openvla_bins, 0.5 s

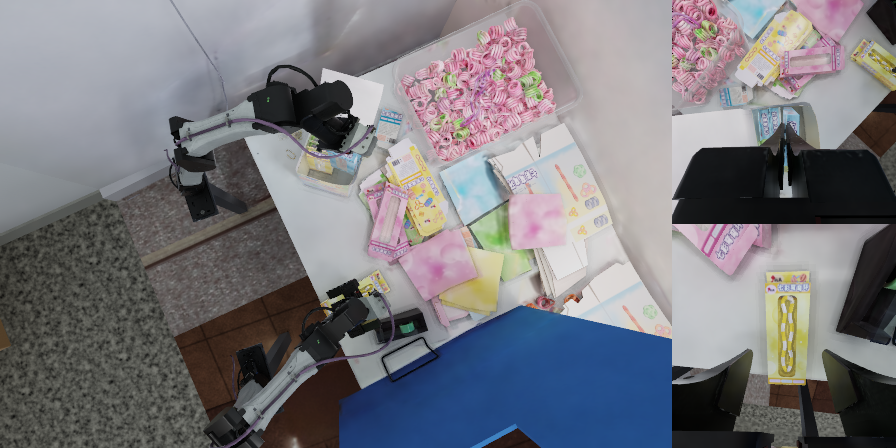R 51 218 1164, 50 -27 82, 50 87 -2, 86. L 35 -172 975, 68 33 66, -40 92 -5, 2. Camera 1284, 0 -7 -100

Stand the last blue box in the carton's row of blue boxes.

129 126 155 115 115 129 255 132 123 179 129 122 110 0
